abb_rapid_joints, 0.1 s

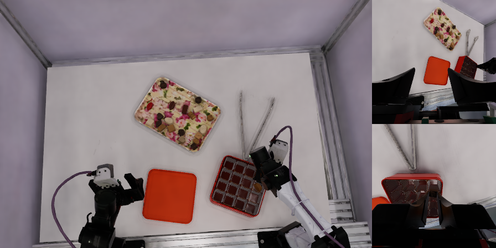R joints 23 74 50 -49 18 44, 232 -238 91, 37 -18 -91, -40 -92 2, 24. L joints -15 37 48 -45 -2 -26, 215 237 225, 80 -19 -57, 3 -93 36, 96. Camera 32 60 1455, 29 -2 -96, -7 -100 0
T_ROB_R: MoveAbsJ [22.7,74.1,49.5,-49.3,18.4,44.2], vmax, fine, tool0;
T_ROB_R: g_MoveTo 23.5;
T_ROB_L: MoveAbsJ [-15.0,37.2,47.7,-44.7,-1.5,-26.4], vmax, fine, tool0;
T_ROB_L: g_MoveTo 95.6;

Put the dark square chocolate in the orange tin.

T_ROB_R: MoveAbsJ [22.8,74.0,49.5,-49.0,18.8,44.0], vmax, fine, tool0;
T_ROB_R: g_MoveTo 5.0;
